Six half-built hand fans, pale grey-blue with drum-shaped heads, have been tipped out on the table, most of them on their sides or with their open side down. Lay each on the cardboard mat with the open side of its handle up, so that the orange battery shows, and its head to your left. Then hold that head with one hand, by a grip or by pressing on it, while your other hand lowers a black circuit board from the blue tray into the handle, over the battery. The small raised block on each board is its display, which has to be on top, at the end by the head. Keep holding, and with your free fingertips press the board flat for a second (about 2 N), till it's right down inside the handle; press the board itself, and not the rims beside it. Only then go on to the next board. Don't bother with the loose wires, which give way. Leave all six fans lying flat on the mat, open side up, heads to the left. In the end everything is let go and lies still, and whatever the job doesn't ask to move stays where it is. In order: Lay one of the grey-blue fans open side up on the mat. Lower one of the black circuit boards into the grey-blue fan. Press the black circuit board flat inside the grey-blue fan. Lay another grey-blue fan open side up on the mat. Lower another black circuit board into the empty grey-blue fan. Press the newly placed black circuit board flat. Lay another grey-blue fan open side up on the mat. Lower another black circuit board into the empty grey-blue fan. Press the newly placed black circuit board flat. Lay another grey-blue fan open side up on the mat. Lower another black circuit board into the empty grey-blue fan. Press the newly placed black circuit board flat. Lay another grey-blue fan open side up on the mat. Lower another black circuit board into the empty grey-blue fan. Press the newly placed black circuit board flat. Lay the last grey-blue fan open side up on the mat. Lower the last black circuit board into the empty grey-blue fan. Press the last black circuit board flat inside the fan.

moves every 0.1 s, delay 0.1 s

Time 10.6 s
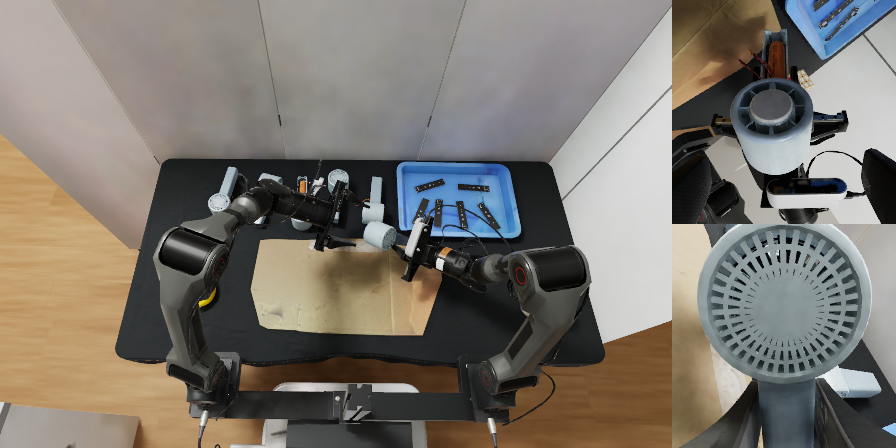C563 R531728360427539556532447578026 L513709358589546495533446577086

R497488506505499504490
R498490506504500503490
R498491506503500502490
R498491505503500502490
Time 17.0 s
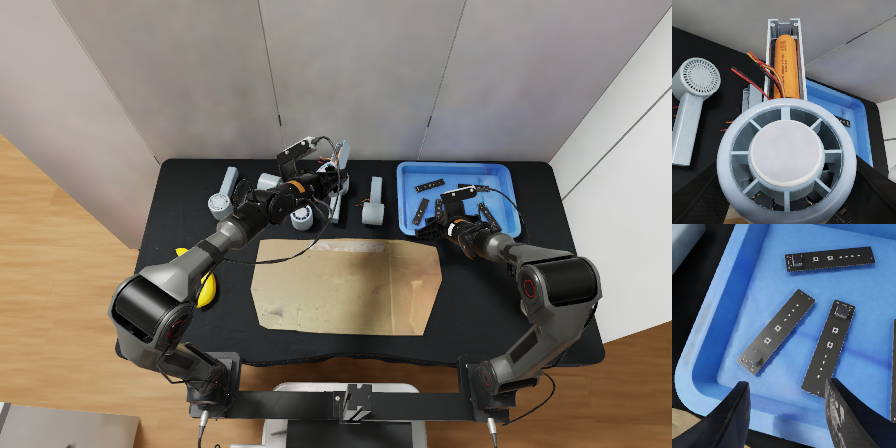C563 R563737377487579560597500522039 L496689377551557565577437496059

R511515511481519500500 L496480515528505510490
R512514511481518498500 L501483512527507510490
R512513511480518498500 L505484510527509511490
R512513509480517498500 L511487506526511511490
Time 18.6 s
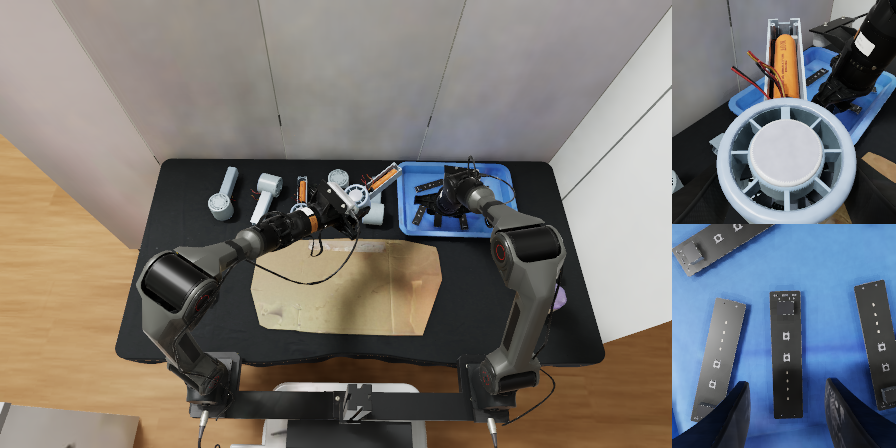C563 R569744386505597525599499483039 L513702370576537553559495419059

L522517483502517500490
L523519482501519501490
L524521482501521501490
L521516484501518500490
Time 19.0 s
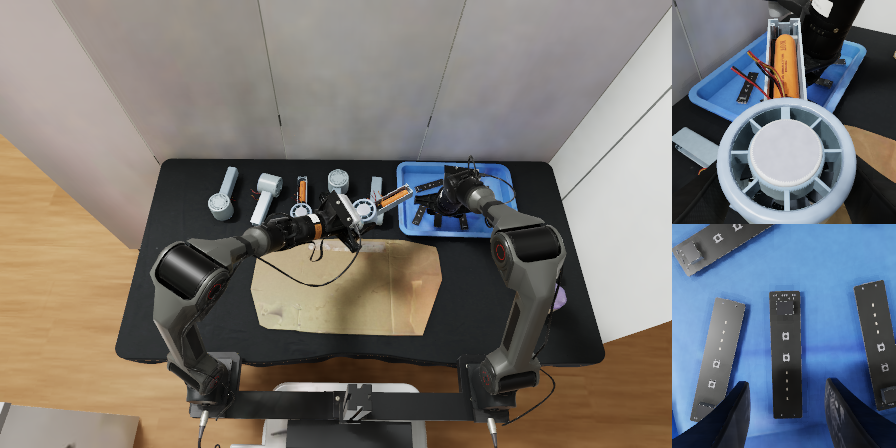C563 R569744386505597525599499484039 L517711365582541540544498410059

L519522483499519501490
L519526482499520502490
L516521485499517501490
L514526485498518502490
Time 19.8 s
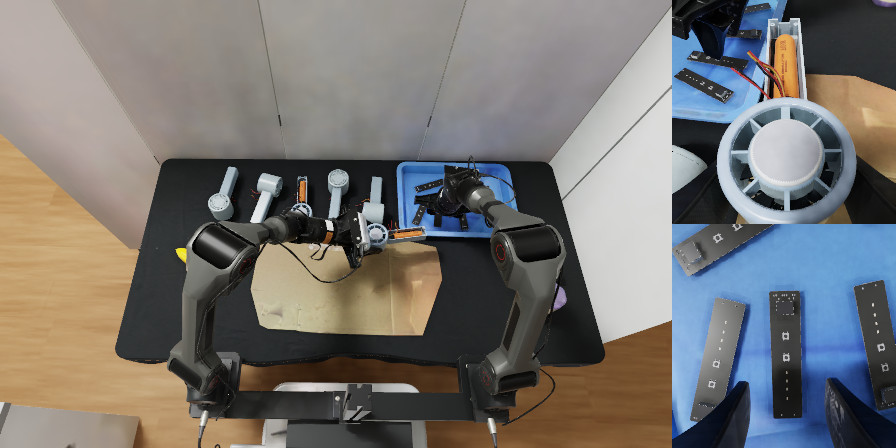C563 R569744386505597525599499484039 L525729358585552511512501401059

L507526493498513502490
L505524493498510500490
L505521494498507499490
L505518494498506497490
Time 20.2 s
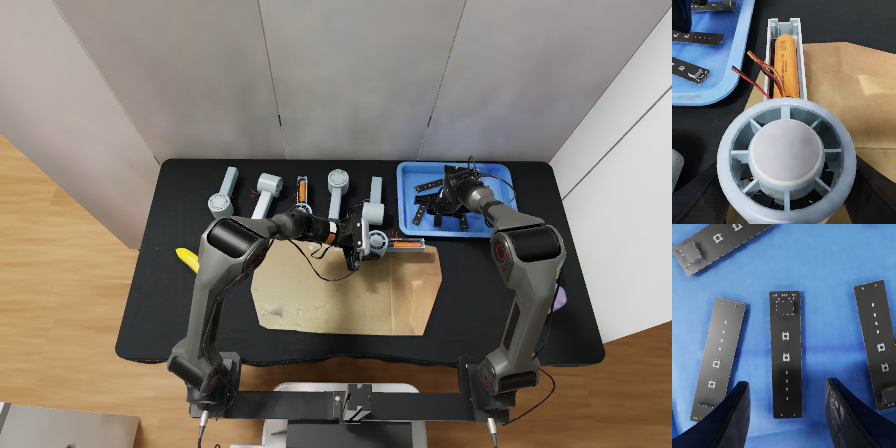C563 R569744386505597525599499484039 L525739358582557502501502400059

L504514494498505497490
L505510494498504496490
L505507495498503496490
L505506496498502495490
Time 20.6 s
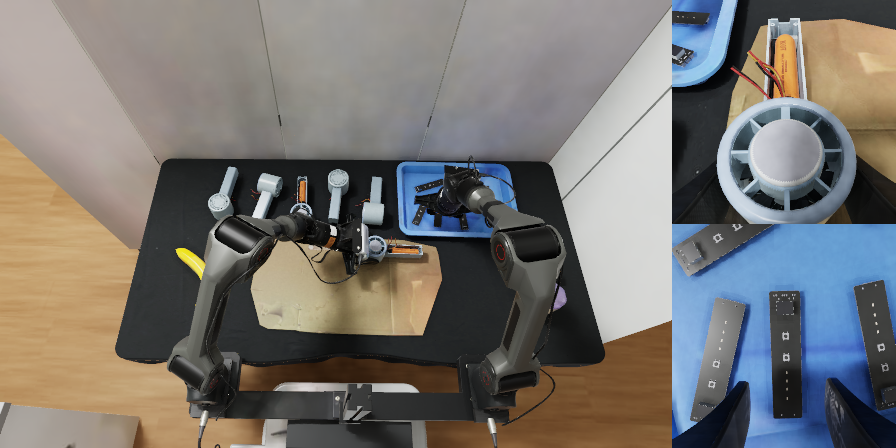C563 R569744386505597525599499484039 L525745357581558499498502400059

L505506496498502495490
L505503496498502496490
L504505496498502496490
L504507496498502497490
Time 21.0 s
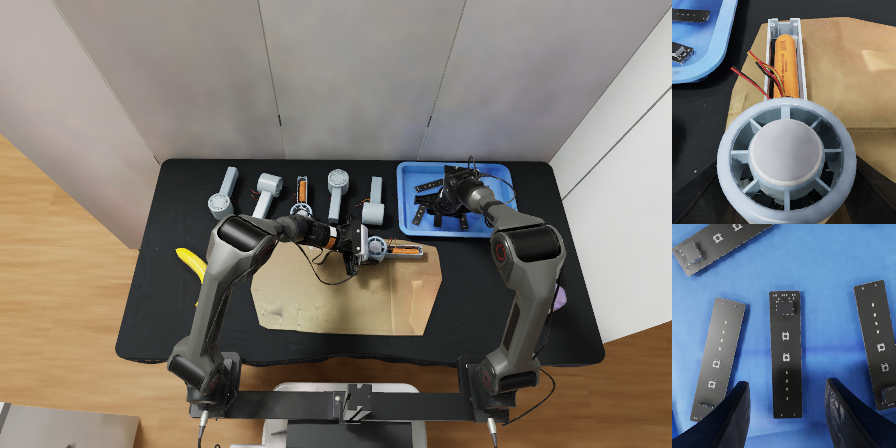C563 R569744386505597525599499484039 L525746358582557500499502400059

L504507495498502497490
L503507495497502498490
L503507495497502498490
L502507495497502498490
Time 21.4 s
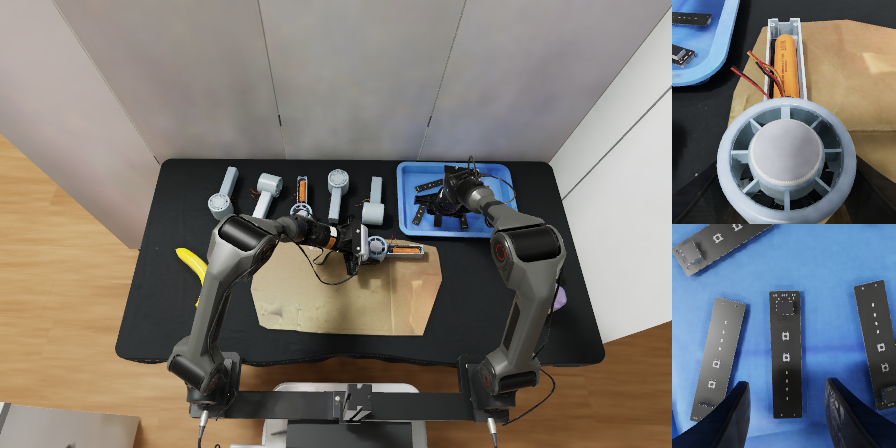C563 R569744386505597525599499484039 L526746358583556500499502400059

L502507494498502499490
L502507494498502499490
L502506495498502499490
L501506495
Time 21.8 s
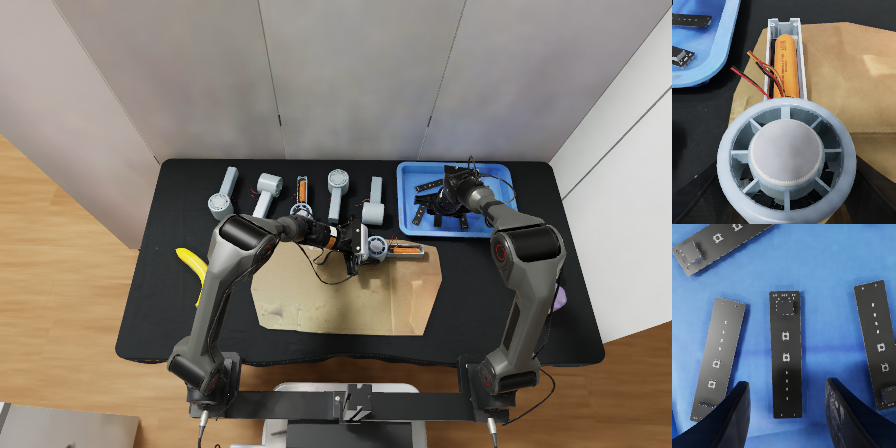C563 R569744386505597525599499484039 L526746358584554499498501400059

L500505495
L500505495
L500505495
L500504496
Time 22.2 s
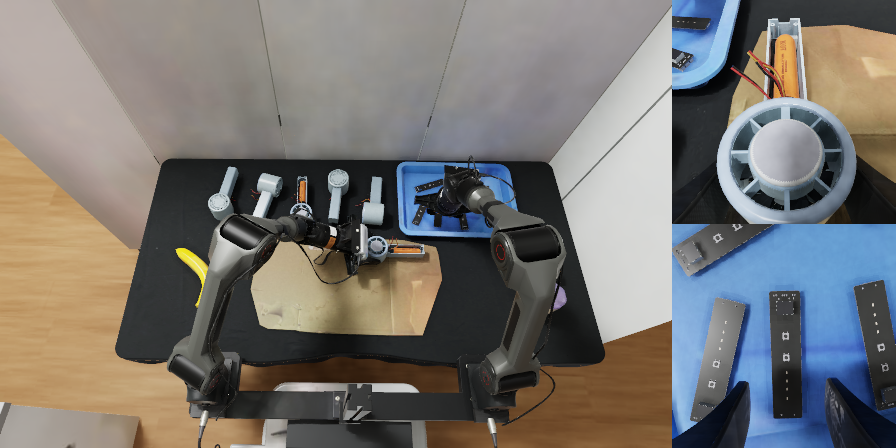C563 R569744386505597525599499484039 L526746358585553499498501400059

L500504496
L500504496
L500504496
L500504496
L500503497
L500503497
L500503497
L500503497
L500503497
L500503497
L500503497
L500503497
L500503497
L500503497
R500507502 L500503497
R500512504501500500500 L500503497
R500514505 L500503497
R501511506 L500503497
R501510505 L500503497
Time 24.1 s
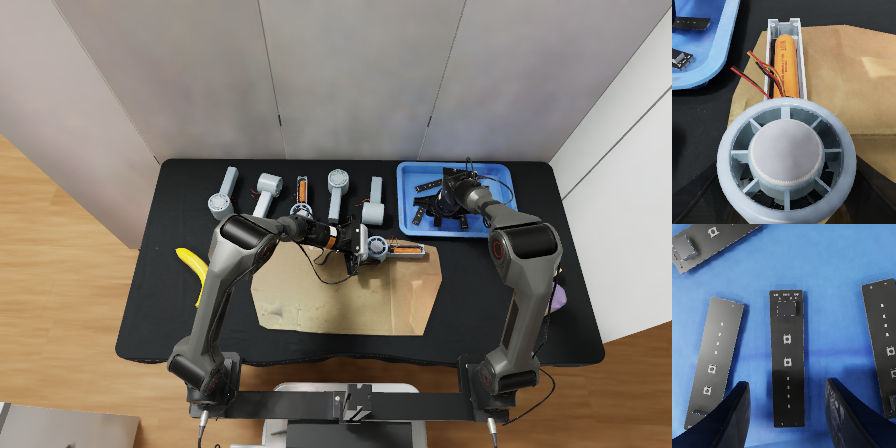C563 R569747386505597524599499484039 L526746358585553499498501400059

R501509504 L500503497
R501509503 L500503497
R501509503502500499500 L500503497
R501508502 L500503497
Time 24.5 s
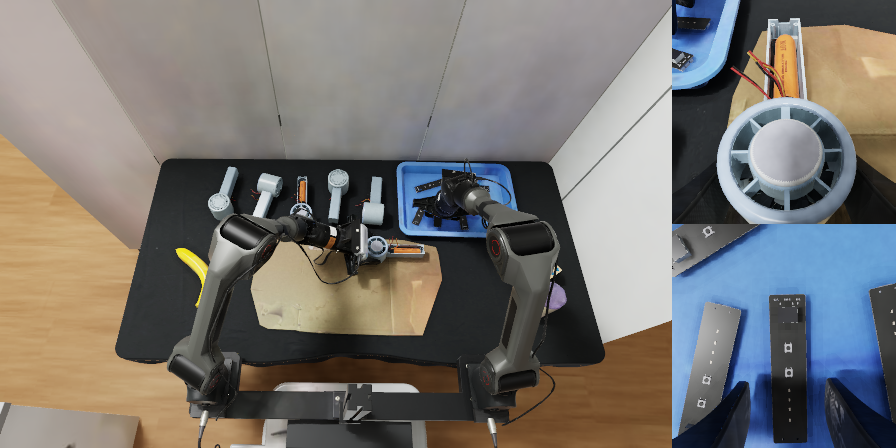C563 R569750387505597525599499484039 L526746358585553499498501400059

R501507501 L500503497
R500506499 L500503497
R500504499 L500503497
R499503499 L500503497
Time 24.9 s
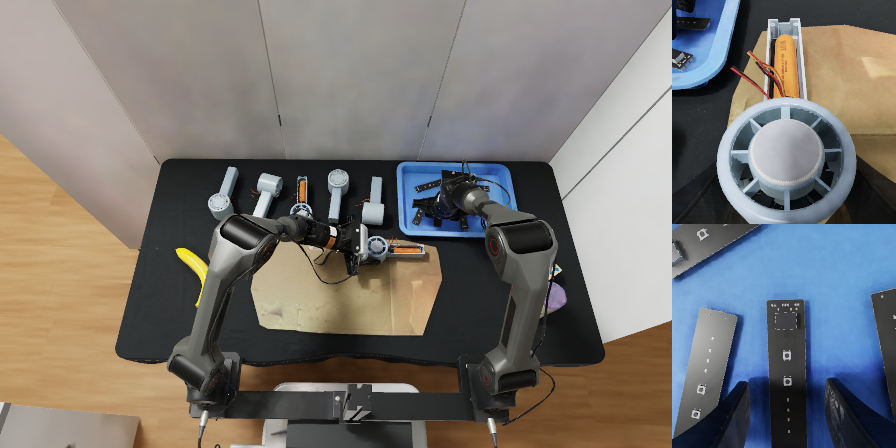C563 R570751388506597525599498484039 L526746358585553499498501400059

R499503499 L500503497
R500503499 L500503497
R500502499 L500503497
L500503497
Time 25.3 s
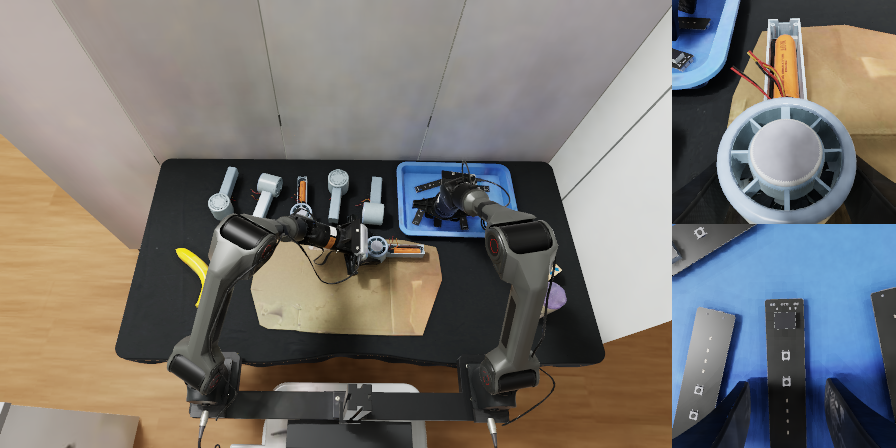C563 R570752387506596526599498483039 L526746358585553499498501400059

L500503497
L500503497
L500503497
L500503497
L500503497
L500503497
R500500500500500500474 L500503497
R500500500500500500475 L500503497
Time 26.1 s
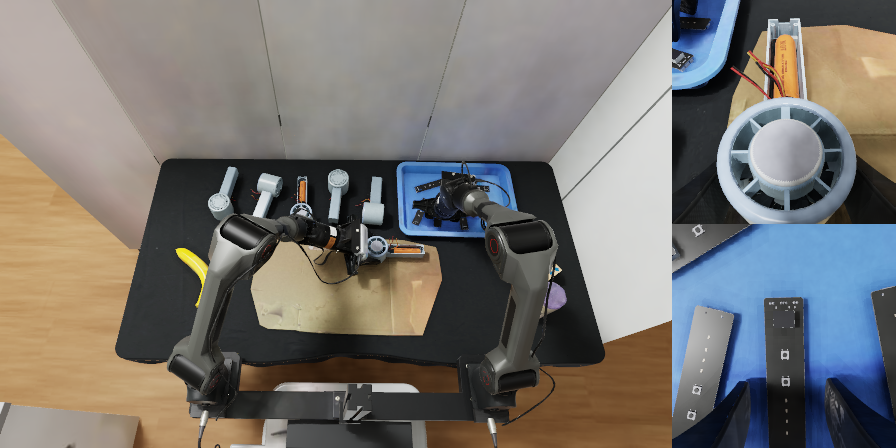C563 R570752387506596526599498484039 L526746358585553499498501400059

R500500500500500500487 L500503497
R500500500500500500495 L500503497
R500500500500500500495 L500503497
R500500500500500500495 L500503497
R500497500500500500505 L500503497
R500495500 L500503497
R499486499500498500500 L500503497
R498477497500497500500 L500503497
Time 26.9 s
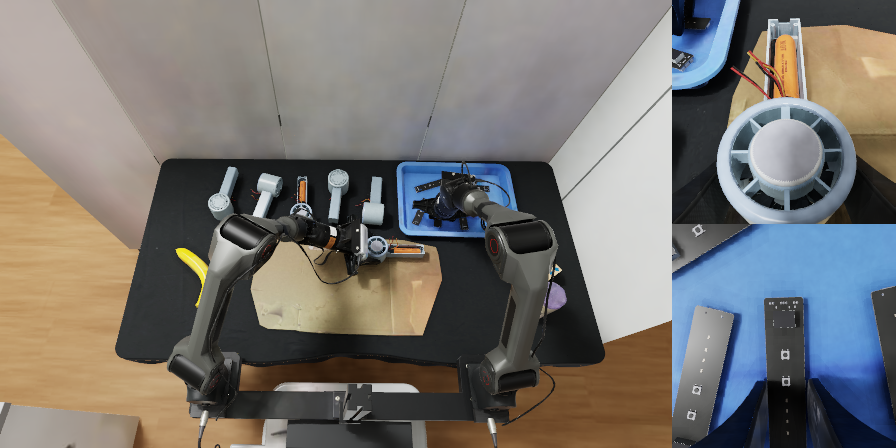C563 R570752387506596526599498484019 L526746358585553499498501400059

R494469493500490500500 L500503497
R491465490501484499500 L500503497
R488468487501478499500 L500503497
R487473485500476498500 L500503497
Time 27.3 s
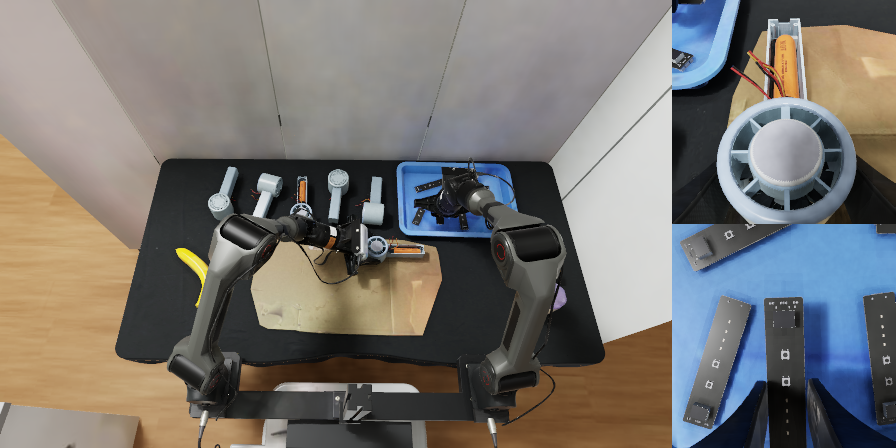C563 R569744386504596527600498495019 L526746358585553499498501400059

R487479485499475498500 L500503497
R487483485499475498500 L500503497
R487485486499474498500 L500503497
R487487486499474498500 L500503497
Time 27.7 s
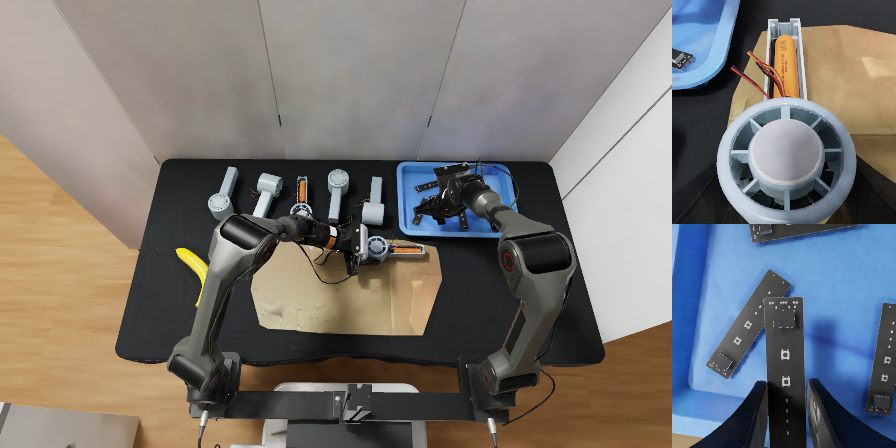C563 R566739382498596527597495522019 L526746358585553499498501400059

R487489486499474498500 L500503497
R487490486499475498500 L500503497
R487492487499475498500 L500503497
R487493487499475498500 L500503497
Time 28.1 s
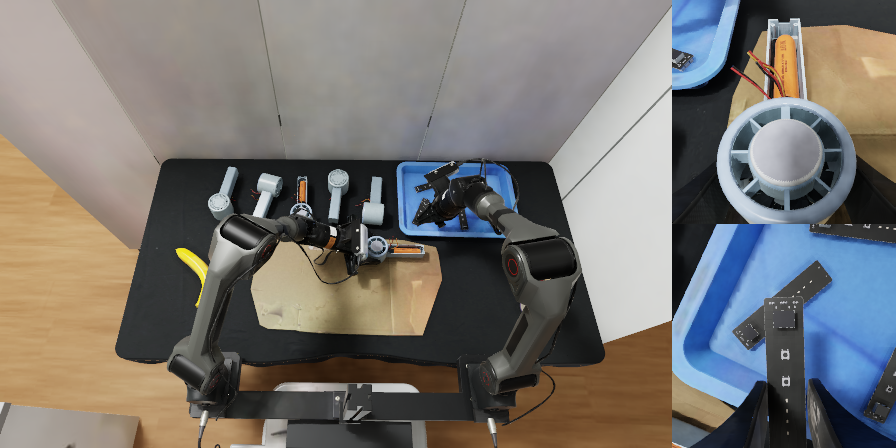C563 R563737378493597525587494548019 L526746358585553499498501400059

R487494486499474498500 L500503497
R487495486499474499500 L500503497
R486496485499474500500 L500503497
R486497485499474500500 L500503497
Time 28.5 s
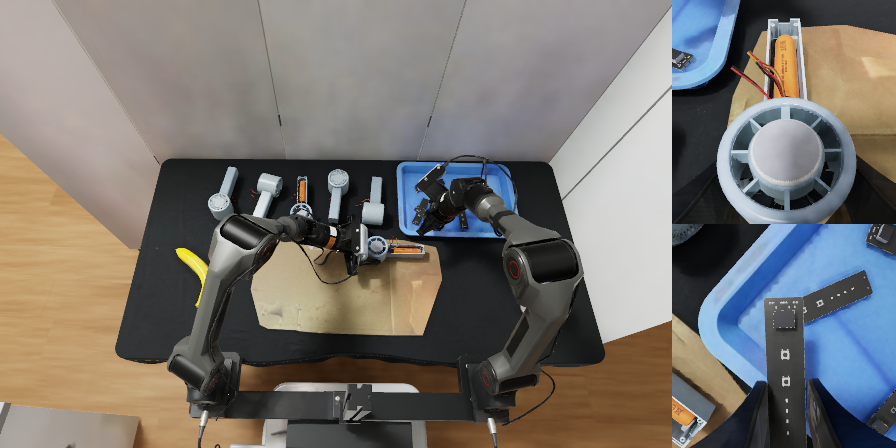C563 R560736375489597521570493571019 L526746358585553499498501400059

R485498484498474500500 L500503497
R485498483498474500500 L500503497
R484499482498474501500 L500503497
R483500481498474502500 L500503497
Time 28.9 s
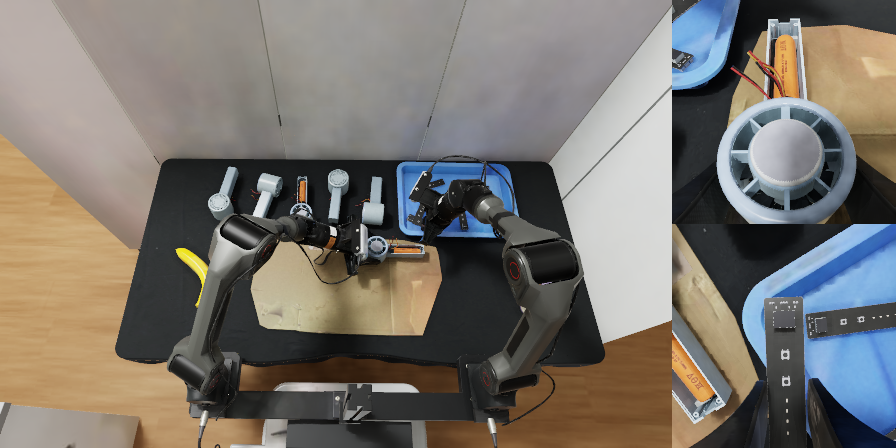C563 R557737371485597517551493586020 L526746358585553499498501400059

R483500480498475502500 L500503497
R484499481498477502500 L500503497
R486498484498482502500 L500503497
R488498486498486503500 L500503497
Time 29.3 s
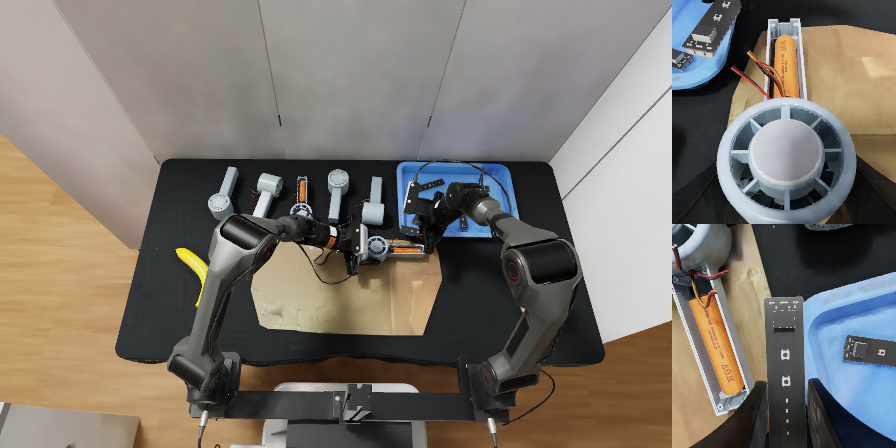C563 R553738366480597510524495597020 L526746358585553499498501400059

R489498487498489503500 L500503497
R490498488498490503500 L500503497
R490498488498490502500 L500503497
R491498489498491502500 L500503497
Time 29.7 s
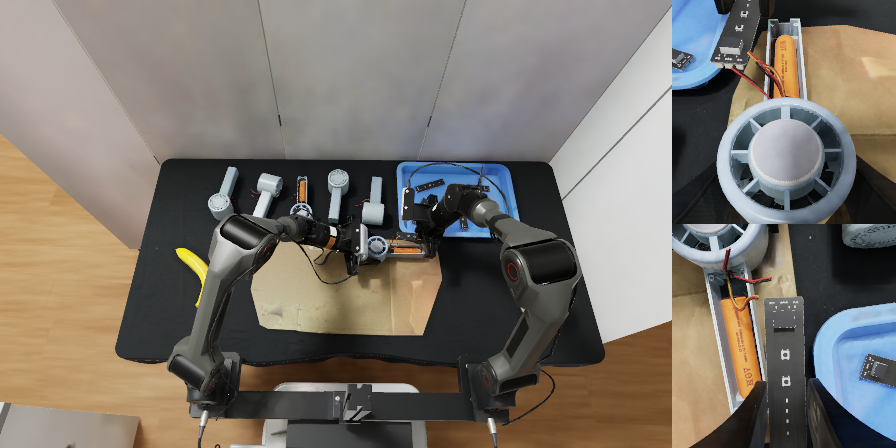C563 R551739363477597506512496599020 L526746358585553499498501400059

R491498489498492502500 L500503497
R491498489498492502500 L500503497
R493497491498495502500 L500503497
R494497493498497502500 L500503497
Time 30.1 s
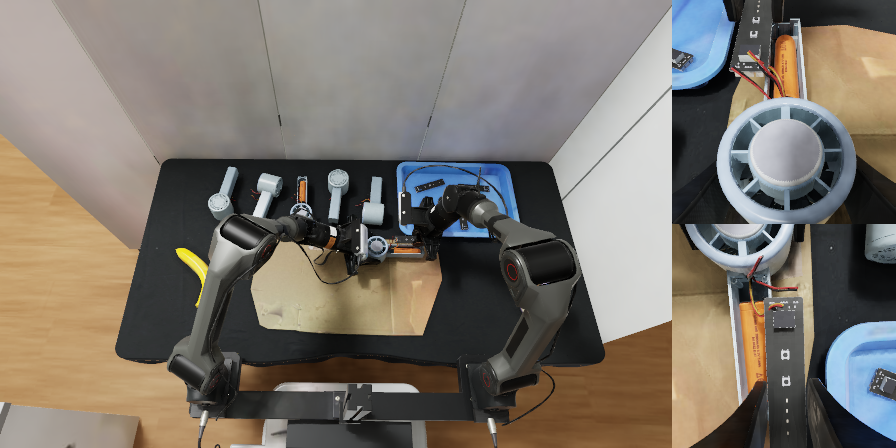C563 R549739362476597504504497600020 L526746358585553499498501400059

R495497494498498502500 L500503497
R496497495 L500503497
R496497495 L500503497
R496497495 L500503497
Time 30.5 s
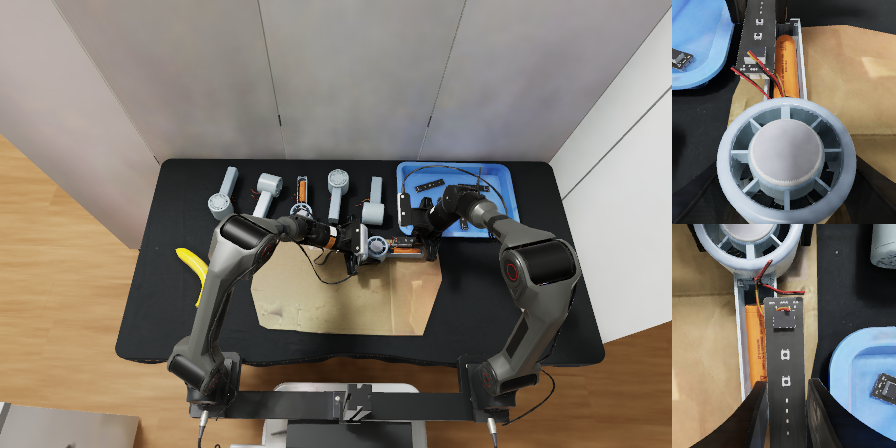C563 R549739361475597504503497600020 L526746358585553499498501400059

R497497496 L500503497
R498497498 L500503497
R498498499 L500503497
R499498500 L500503497
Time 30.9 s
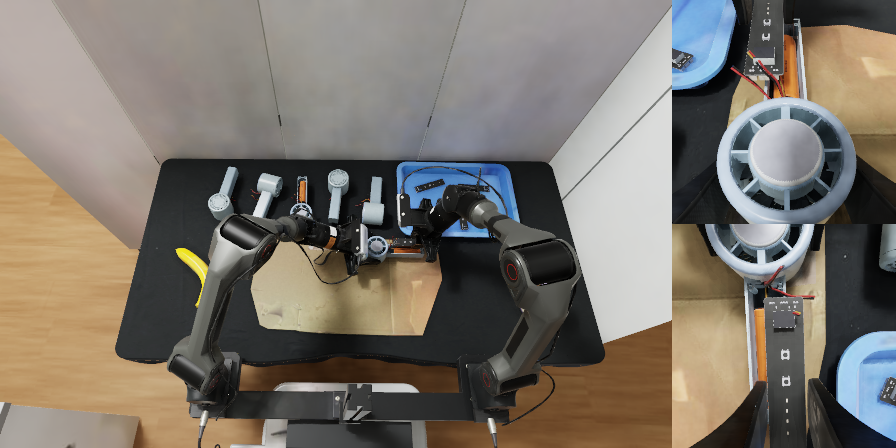C563 R548739360474597501502499600020 L526746358585553499498501400059

L500503497
L500503497
L500503497
L500503497
L500503497
R498503498 L500503497
R497505496 L500503497
R496506495 L500503497
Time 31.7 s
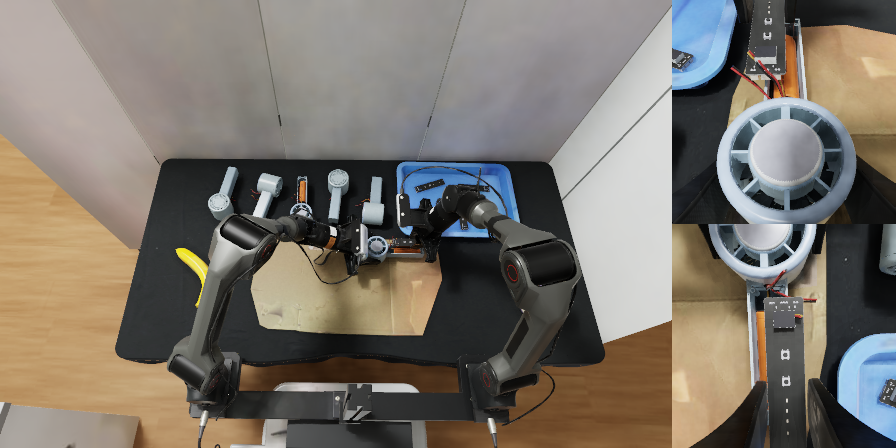C563 R548739359474597501502499600020 L526746358585553499498501400059

R496506496 L500503497
R496506499 L500503497
R496506500 L500503497
R496506501 L500503497
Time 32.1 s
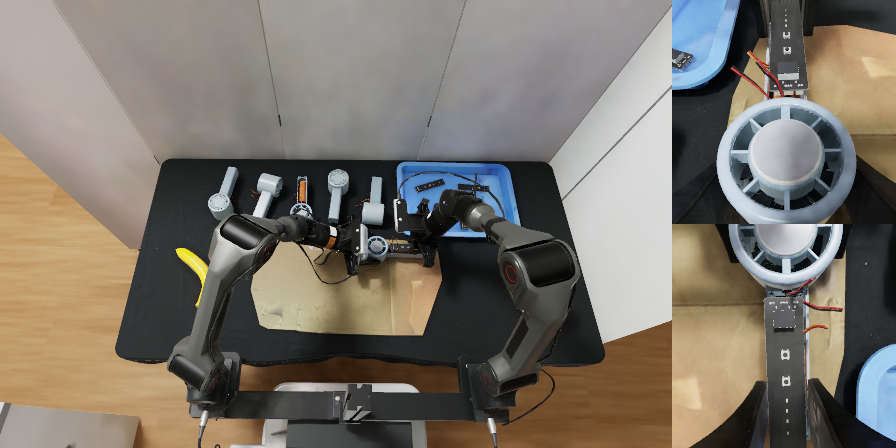C563 R546740357474597500501500600020 L526746358585553499498501400059

R498505501 L500503497
R499505502 L500503497
R500504502 L500503497
R500503503 L500503497
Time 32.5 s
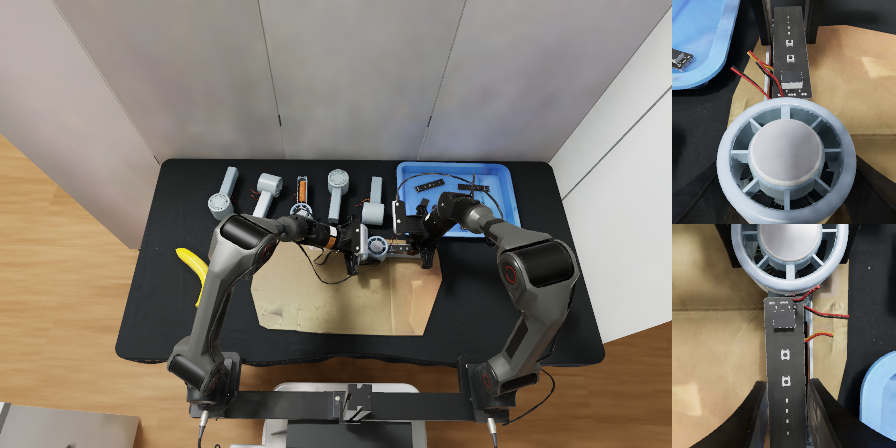C563 R546741357474597500501500600020 L526746358585553499498501400059

R500503502 L500503497
R500503502 L500503497
R500503502 L500503497
R500503501 L500503497
R500503500 L500503497
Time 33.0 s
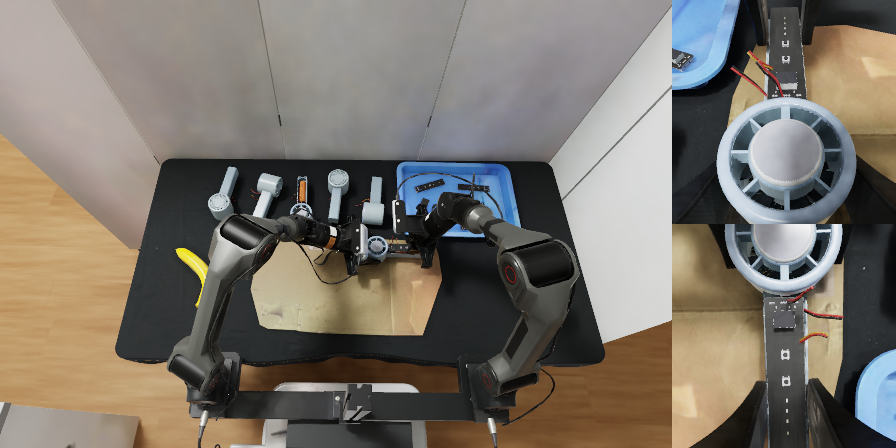C563 R546741357474597502501498600020 L526746358585553499498501400059

R500502499 L500503497
L500503497
L500503497
L500503497
L500503497
L500503497
R500501500500500499500 L500503497
R500502501 L500503497
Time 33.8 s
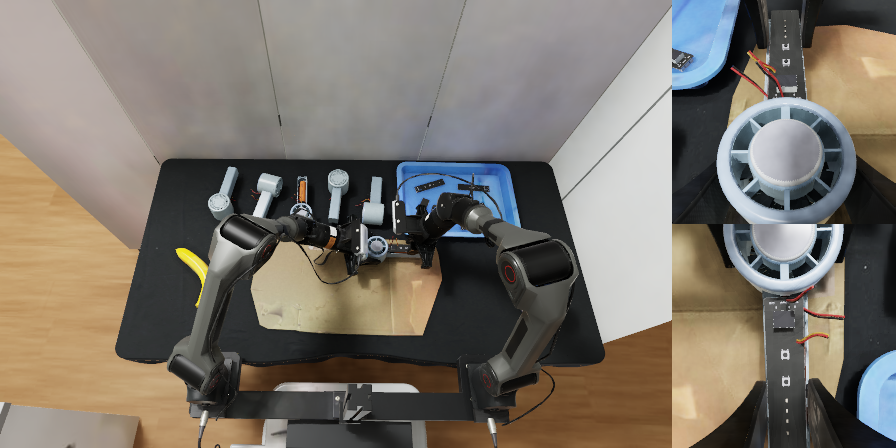C563 R545742357474597502501499600020 L526746358585553499498501400059

L500503497
L500503497
R501498502501500499514 L500503497
R501497502501500499512 L500503497
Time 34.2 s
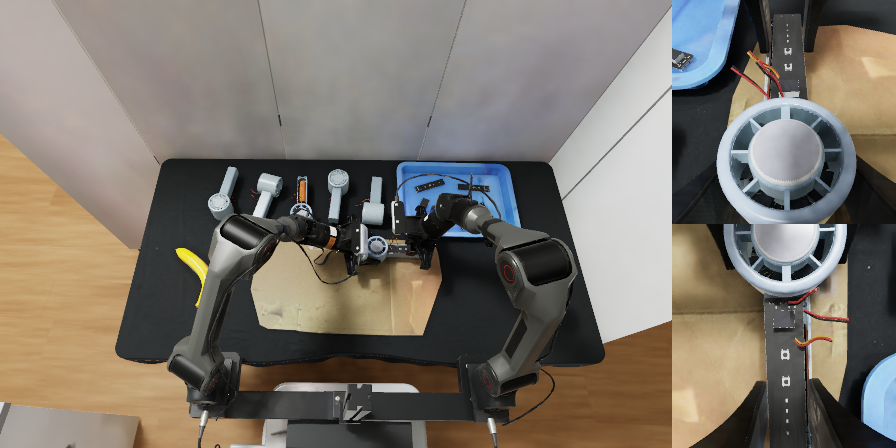C563 R545742357474597501502500600020 L526746358585553499498501400059

R501494502501500499507 L500503497
R501492502 L500503497
R500492502 L500503497
R500491503 L500503497
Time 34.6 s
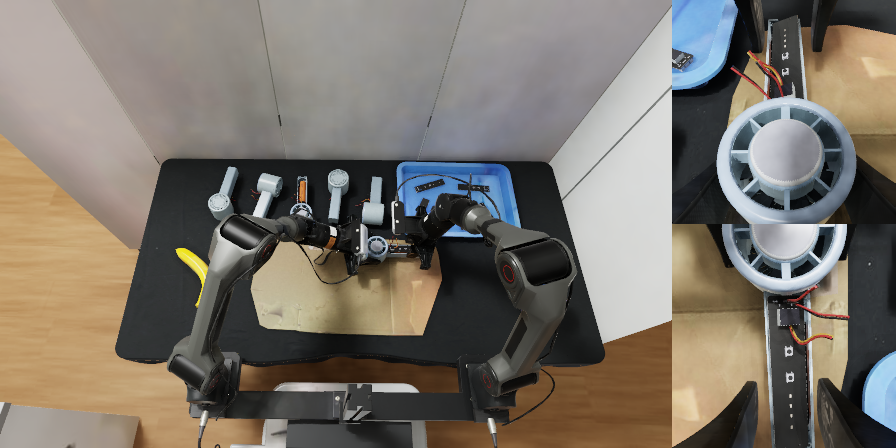C563 R545743357475597501503500600030 L526746358585553499498501400059

R500491503 L500503497
R500492503 L500503497
R500492502 L500503497
R500492502 L500503497
R500494502 L500503497
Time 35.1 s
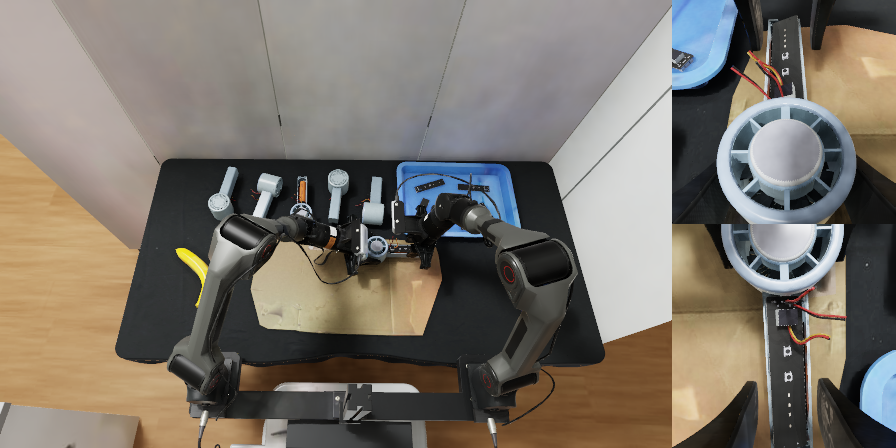C563 R545742357475597501503499600030 L526746358585553499498501400059

R500496501 L500503497
R500499500500500500470 L500503497
R500500500500500500469 L500503497
R500503500500500500484 L500503497
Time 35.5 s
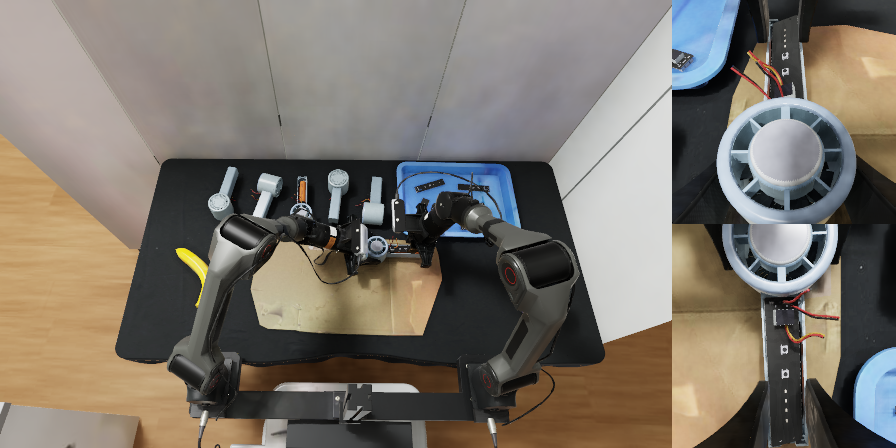C563 R545741357475597502502499600009 L526746358585553499498501400059

R500506499 L500503497
R500509499 L500503497
R501511499 L500503497
R501514498 L500503497
R501514497 L500503497
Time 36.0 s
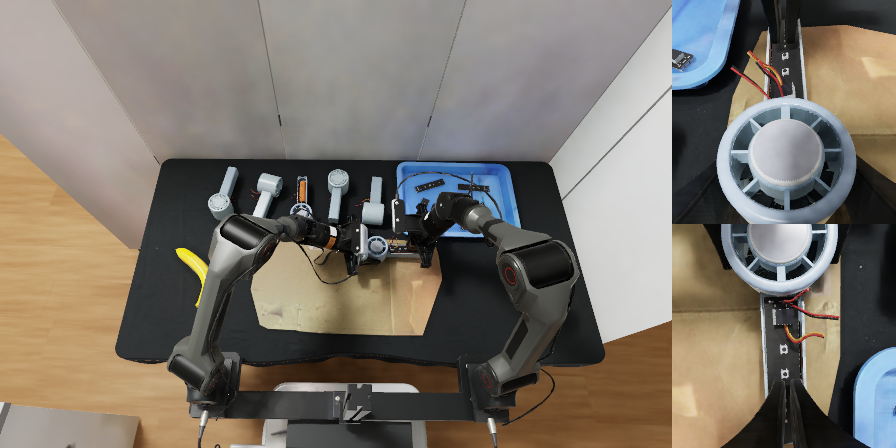C563 R546741358475597502502498600000 L526746358585553499498501400059

R501514497 L500503497
R501514497 L500503497
R501514496 L500503497
R501514495 L500503497
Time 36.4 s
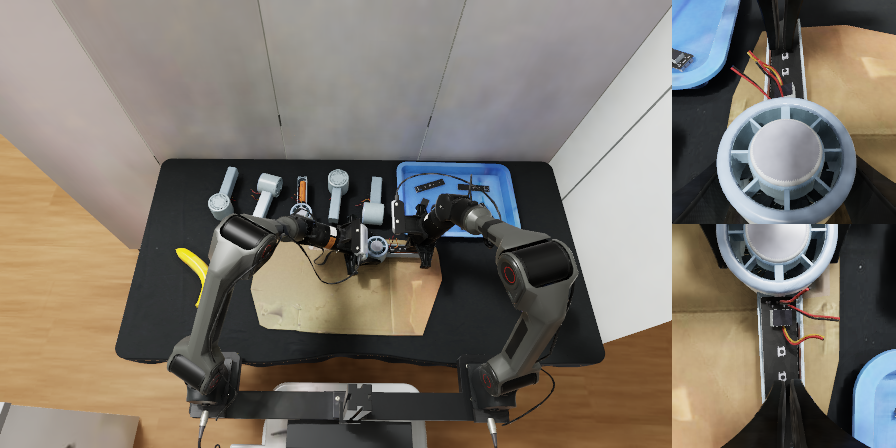C563 R545742358475597504502497600000 L526746358585553499498501400059

R502513495 L500503497
R502513494 L500503497
R502513494 L500503497
R502513494 L500503497
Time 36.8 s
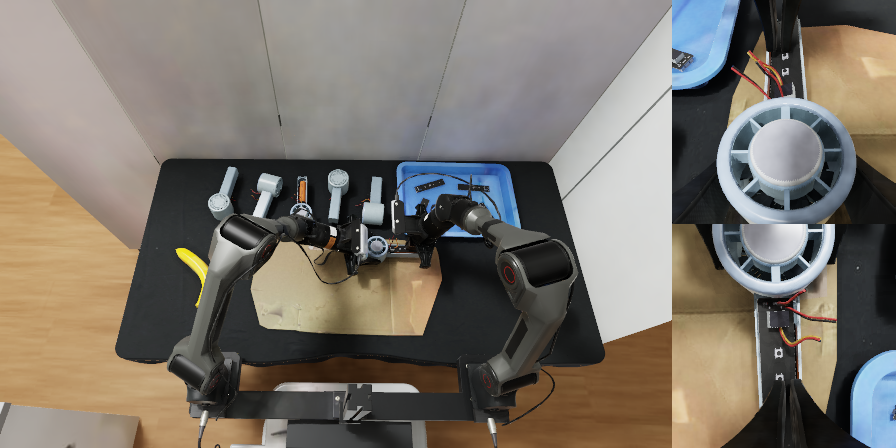C563 R545742358475597504502496600000 L526746358585553499498501400059

R502512494 L500503497
R502511493497500499500 L500503497
R502509493497500499500 L499503497
R502509492497500499500 L499503497
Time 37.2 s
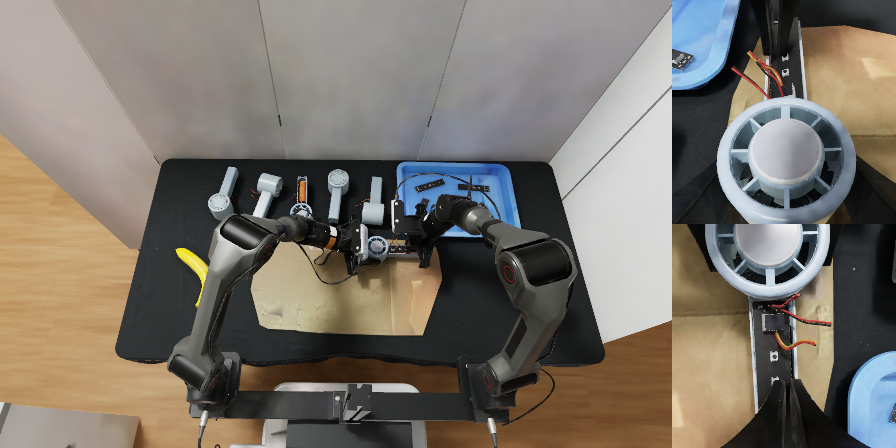C563 R545743359474596505503495600000 L527746358585553499498501400059

R502509492497500499500 L499503497
R502509492497500499500 L499503497
R502509492497499499500 L499503497
R502508492496499499500 L499503497
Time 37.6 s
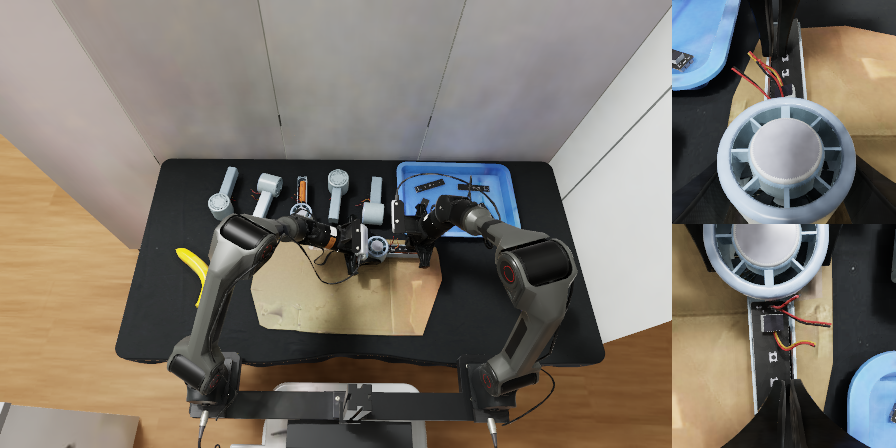C563 R545743359474596506503495600000 L527746358585553499498501400059

R502508492496499499500 L499503497
R502508492496500499500 L499503497
R502508493497500499500 L499503497
R502508493497500499500 L499503497
R502508493497500499500 L499503497
R502508492496500499500 L499503497
R502508492496500499500 L499503497
R502508492496500499500 L499503497
R502508493497500499500 L499503497
R502508493497500499500 L499503497
R502508493497500499500 L499503497
R502502493496500499500 L499503498
R501496494496500499500 L499503497
R501496494497500499500 L499503497
R501495494497499499500 L499503497
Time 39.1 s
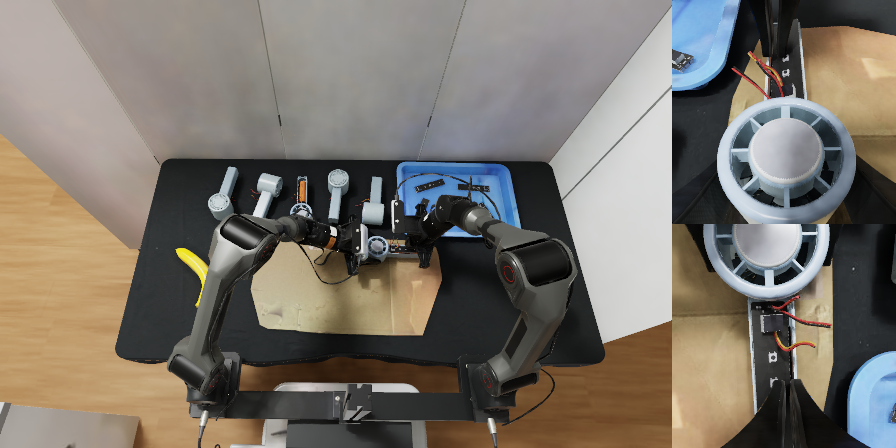C563 R545743359474596506503495600000 L527746358585553499498501400059

R501495496 L499503498
R501495496 L499503498
R500496497 L499503498
R500496497 L499503498
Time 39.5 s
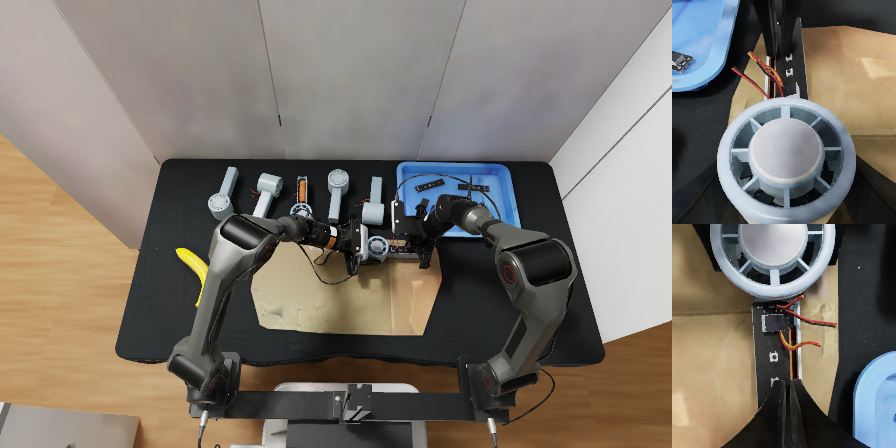C563 R545743358474597504503497600000 L527746358585553499497502400059

R500496498 L499503498
R500496498 L499503498
R500496498 L499503498
R500496499 L499503498
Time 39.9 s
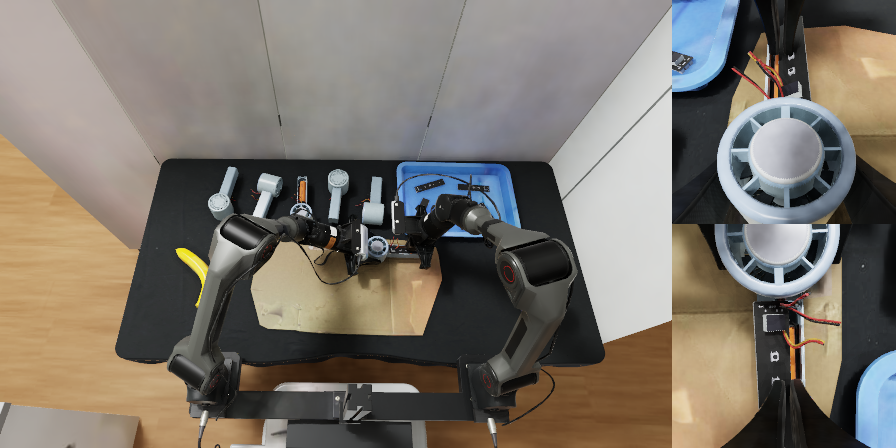C563 R545743358475597503502498600000 L527746358585553499497502400059

R499497500 L499503498
R499497501 L499503498
R499497501 L499503498
R499498501 L499503498
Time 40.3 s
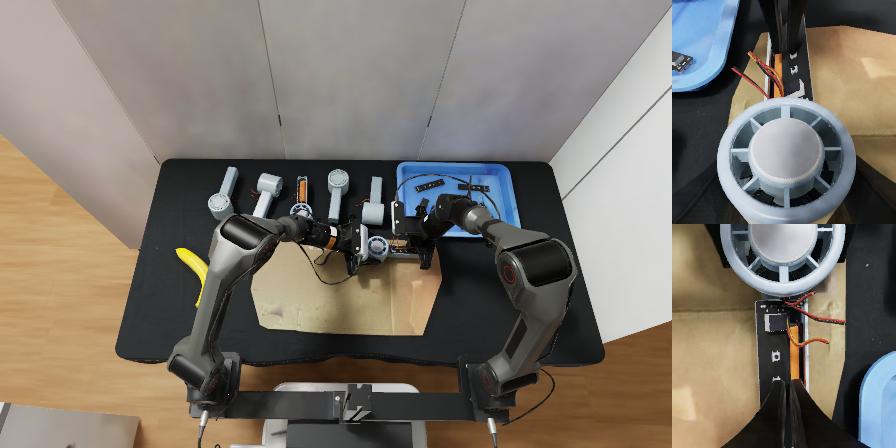C563 R545742357475597502502499600000 L527746358585553499497502400059

R499498502 L499503498
R500498502 L499503498
R500499502 L499503498
R500499502 L499503498
R500499502 L499503498
R500499502 L499503498
R500499502 L499503498
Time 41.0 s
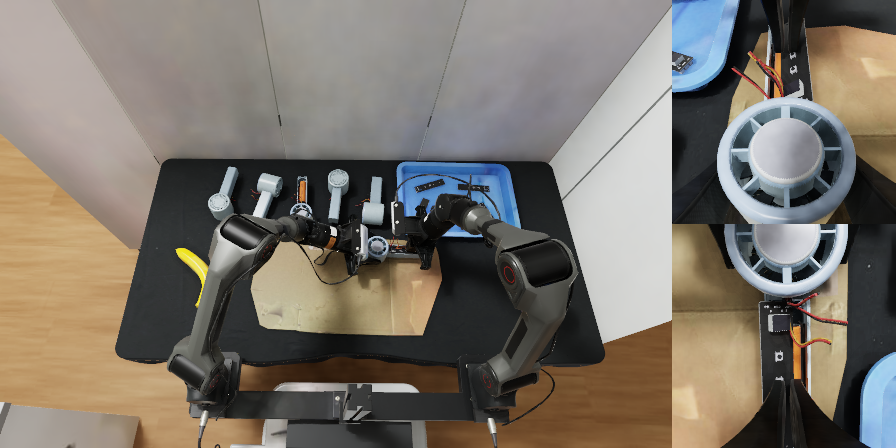C563 R545742357475597502501499600000 L527746358585553499497502400059

R500500502 L499503498
L499503498
R498494502498501501500 L499503498
R496488501496501502500 L499503498
R491488501492501504514 L499503498
